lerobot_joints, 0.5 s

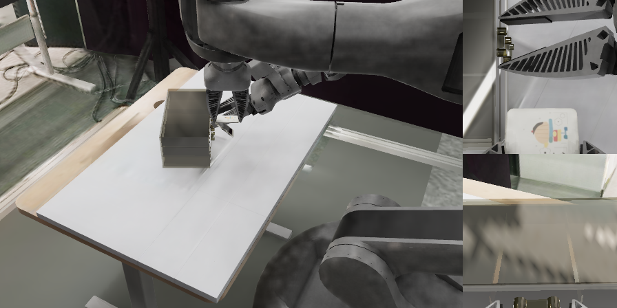R joints -63 -20 -4 -116 8 -41 21, 571 -135 86, 74 41 -53, 48 -88 0, 46. L joints -38 19 93 -86 -104 72 15, 492 -50 169, 10 -20 -97, -88 -48 1, 53. Camera 56 753 811, 36 -68 -64, -88 -48 1
{"right_j1.pos": -62.6, "right_j2.pos": -20.4, "right_j3.pos": -3.6, "right_j4.pos": -116.2, "right_j5.pos": 8.1, "right_j6.pos": -41.3, "right_j7.pos": 21.5, "right_grip.pos": 38, "left_j1.pos": -38.3, "left_j2.pos": 19.4, "left_j3.pos": 93.2, "left_j4.pos": -85.9, "left_j5.pos": -103.8, "left_j6.pos": 72.5, "left_j7.pos": 15.4, "left_grip.pos": 44}

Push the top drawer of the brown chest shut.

{"right_j1.pos": -62.6, "right_j2.pos": -20.4, "right_j3.pos": -3.6, "right_j4.pos": -116.2, "right_j5.pos": 8.1, "right_j6.pos": -41.3, "right_j7.pos": 21.5, "right_grip.pos": 40, "left_j1.pos": -40.5, "left_j2.pos": 19.4, "left_j3.pos": 94.9, "left_j4.pos": -86.0, "left_j5.pos": -104.4, "left_j6.pos": 70.5, "left_j7.pos": 14.1, "left_grip.pos": 40}
